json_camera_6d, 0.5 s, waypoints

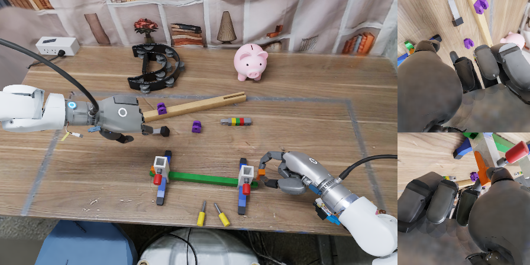R 168 109 722, -68 29 67, -9 88 -47, 13, tips -33 -154 231, -34 -175 231, -9 -140 134, 11 -142 126, 27 -153 114. L -169 7 745, 0 25 97, 90 -42 10, 26, tips -39 151 227, -39 184 227, -13 148 138, 9 151 137, 24 157 119. Camera 786, 0 -53 -85
{"right": {"position": [0.168, 0.109, 0.722], "rotation": [0.728, 0.382, 0.569, -0.089, 0.876, -0.474], "gripper": 0.013, "thumb": [-0.033, -0.154, 0.231], "index": [-0.034, -0.175, 0.231], "middle": [-0.009, -0.140, 0.134], "ring": [0.011, -0.142, 0.126], "little": [0.027, -0.153, 0.114]}, "left": {"position": [-0.169, 0.007, 0.745], "rotation": [-0.429, -0.874, 0.228, 0.903, -0.416, 0.104], "gripper": 0.026, "thumb": [-0.039, 0.151, 0.227], "index": [-0.039, 0.184, 0.227], "middle": [-0.013, 0.148, 0.138], "ring": [0.009, 0.151, 0.137], "little": [0.024, 0.157, 0.119]}}

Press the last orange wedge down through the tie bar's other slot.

{"right": {"position": [0.163, 0.115, 0.740], "rotation": [0.711, 0.425, 0.561, -0.120, 0.859, -0.499], "gripper": 0.000, "thumb": [-0.033, -0.154, 0.231], "index": [-0.034, -0.175, 0.231], "middle": [-0.009, -0.140, 0.134], "ring": [0.011, -0.142, 0.126], "little": [0.027, -0.153, 0.114]}, "left": {"position": [-0.169, 0.007, 0.745], "rotation": [-0.429, -0.874, 0.229, 0.903, -0.417, 0.104], "gripper": 0.028, "thumb": [-0.039, 0.152, 0.227], "index": [-0.038, 0.184, 0.227], "middle": [-0.013, 0.148, 0.138], "ring": [0.009, 0.151, 0.137], "little": [0.024, 0.157, 0.119]}}
